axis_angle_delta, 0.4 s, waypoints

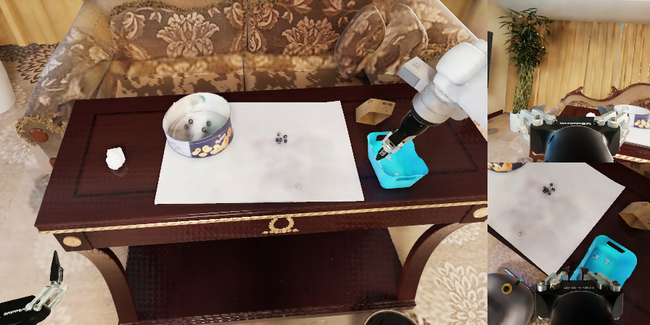R 667 -300 102, 22 17 -96, 59 -81 0, 21. L 419 428 149, 98 17 5, 17 -98 8, 103. Camera 86 58 765, 66 -3 -75, -5 -100 0

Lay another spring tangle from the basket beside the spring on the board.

right position: 0.9 -4.5 -1.0; rotation: -0.51 0.40 0.76 3.1; gripper: 2.0
